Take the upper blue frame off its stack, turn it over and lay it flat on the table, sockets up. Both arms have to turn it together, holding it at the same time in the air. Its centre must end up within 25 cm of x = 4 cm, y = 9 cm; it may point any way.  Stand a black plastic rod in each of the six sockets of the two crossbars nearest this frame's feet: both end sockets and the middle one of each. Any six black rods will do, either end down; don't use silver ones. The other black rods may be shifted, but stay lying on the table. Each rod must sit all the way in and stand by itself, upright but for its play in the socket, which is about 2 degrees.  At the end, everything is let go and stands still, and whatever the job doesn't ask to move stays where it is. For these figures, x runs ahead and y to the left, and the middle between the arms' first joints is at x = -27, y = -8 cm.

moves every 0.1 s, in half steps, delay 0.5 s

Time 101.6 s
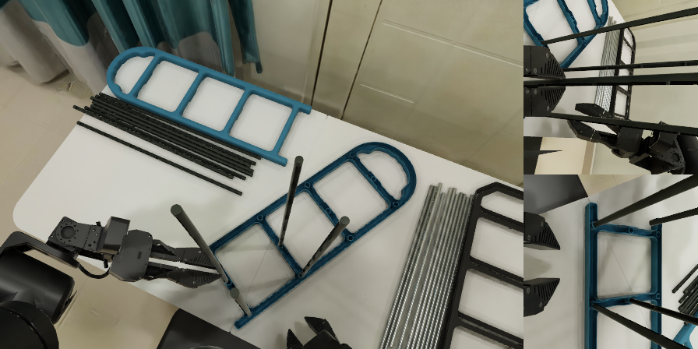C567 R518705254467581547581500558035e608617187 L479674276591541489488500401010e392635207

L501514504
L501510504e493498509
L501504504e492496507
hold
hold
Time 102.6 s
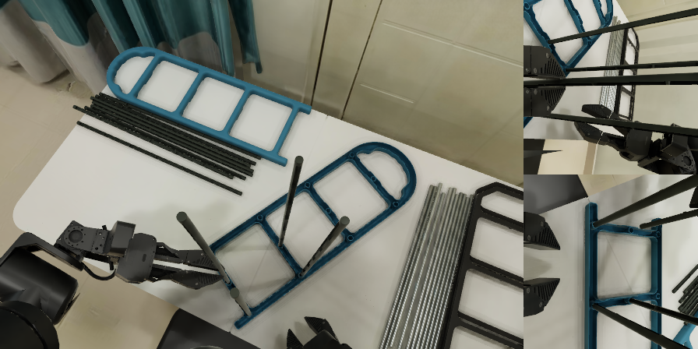C567 R518705254467581547581500558035e608617187 L480680276591541490489500401010e389635210

L501512502
L501510502
L501510504
L501510504
L501508504
L501508504
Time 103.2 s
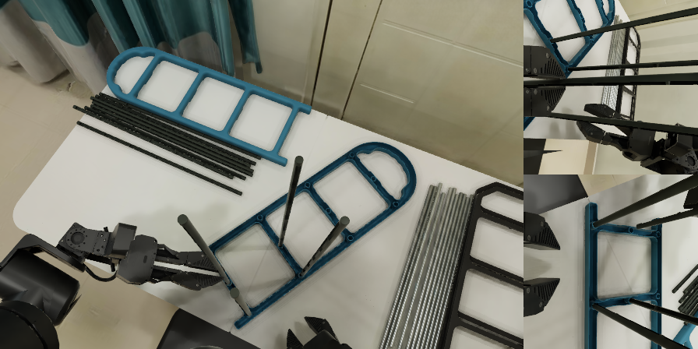C567 R518705254467581547581500558035e608617187 L480682276591541489489500401010e390635210

L501512504
L503510503
L503508503
L503506503e496498506
L501508502e496498506
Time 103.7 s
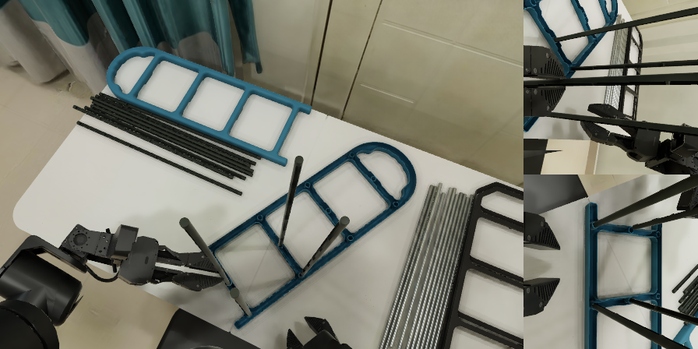C567 R518705254467581547581500558035e608617187 L479685276591541489488500401010e390636211

L500506500
L501508502
L501508502
L501512502
L499518503
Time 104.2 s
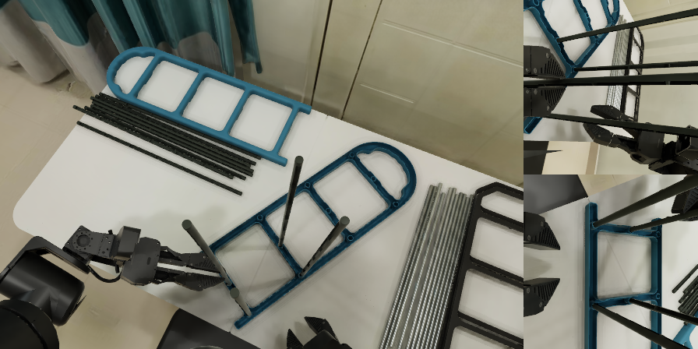C567 R518705254467581547581500558035e608617187 L480687276591541490489500401010e390636212

L500500500500500500492
L500500500
hold
hold
L500486500
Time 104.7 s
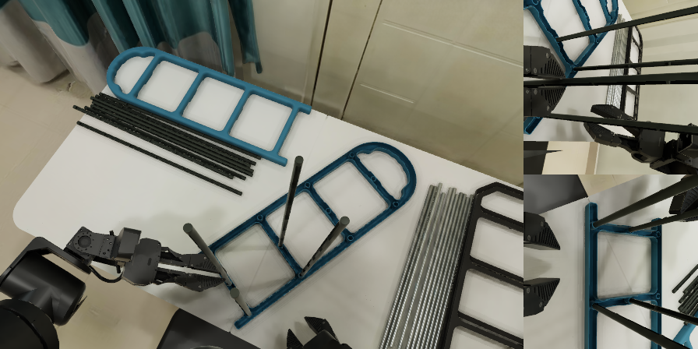C567 R518705254467581547581500558035e608617187 L480688276591539490488501401009e390637212

L500472500
L499450503
L495438504501498502492
L497464503
L498496501
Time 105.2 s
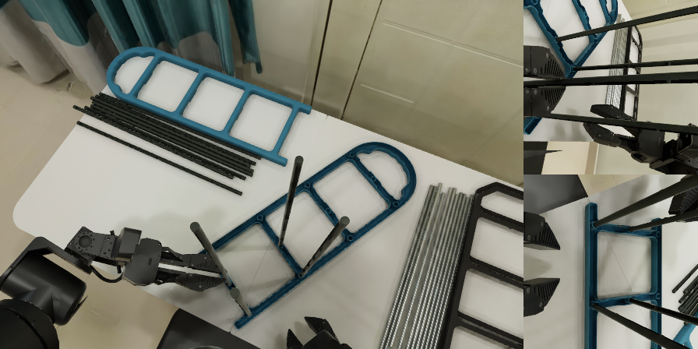C567 R518705254467581547581500558035e608617187 L480688276591540489488501401009e390636212

L500512500
L501508502
hold
hold
hold
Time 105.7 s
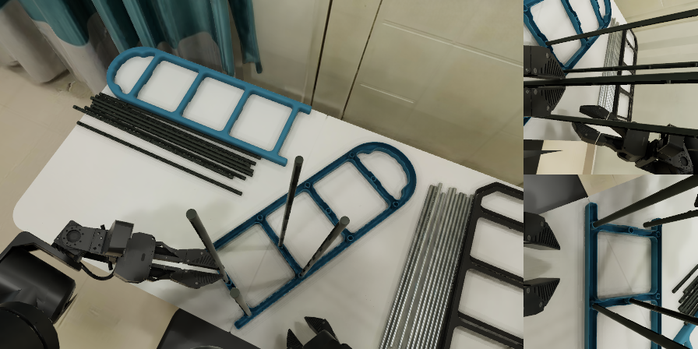C567 R518705254467581547581500558035e608617187 L480679276591540490489501401009e388633210

L503504501
L504510501
L503508501
L503508501
L504512501
L504510501
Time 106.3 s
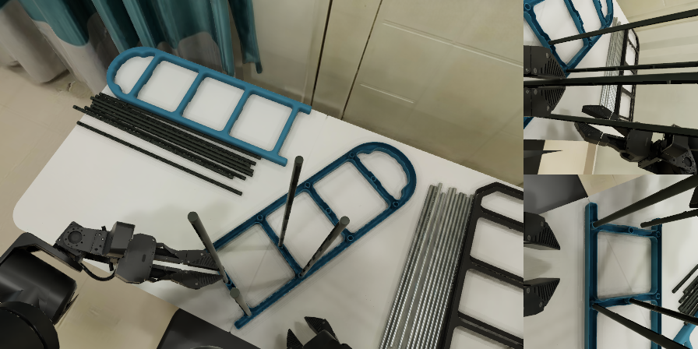C567 R518705254467581547581500558035e608617187 L480680276591541490489500401009e388634210

L503508501
L501510502
L501510502
L501510502
L502512499
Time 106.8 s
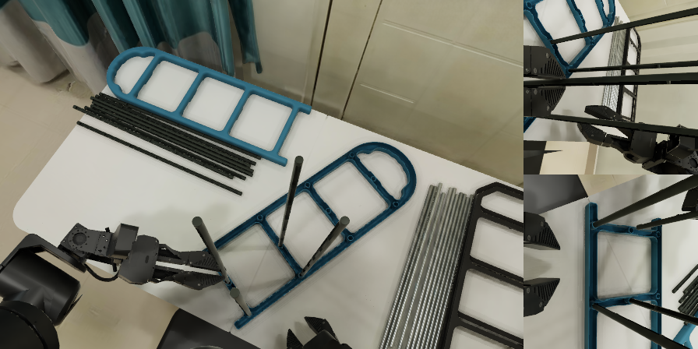C567 R518705254467581547581500558035e608617187 L480683276591541490489501401009e389635211

L502508499
L501506502
L501508502
L501508502
L503506501
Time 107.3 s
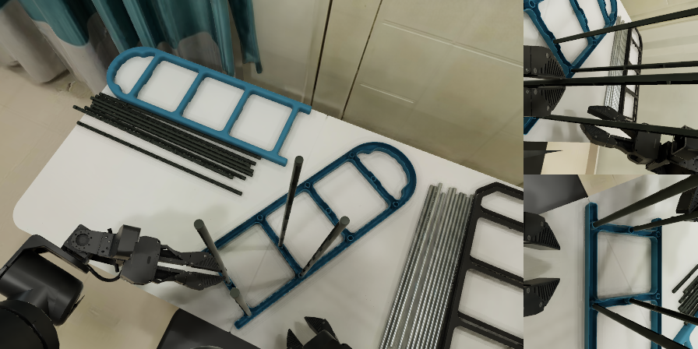C567 R518705254467581547581500558035e608617187 L480686276591541490489501401009e389636212

L501506502
L500508500
L500512500
L503514501
L503512501
